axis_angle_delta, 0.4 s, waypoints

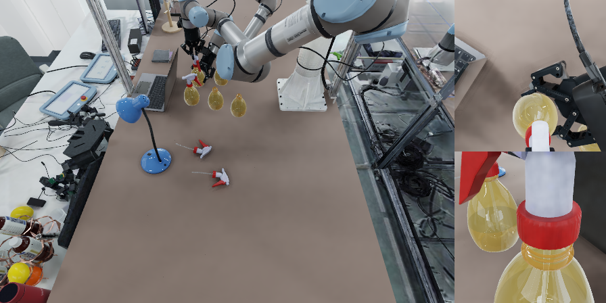R 595 -93 26, 44 68 -59, 84 -55 0, 84. L 595 -91 185, 0 1 -100, -87 -49 0, 17. Camera 368 1117 1009, 3 -58 -82, -100 -3 -1

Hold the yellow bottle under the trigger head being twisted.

right position: 0.0 0.0 0.0; rotation: -0.82 0.43 -0.36 0.1; gripper: 6.0
left position: -0.1 -0.1 -0.6; gripper: 0.0
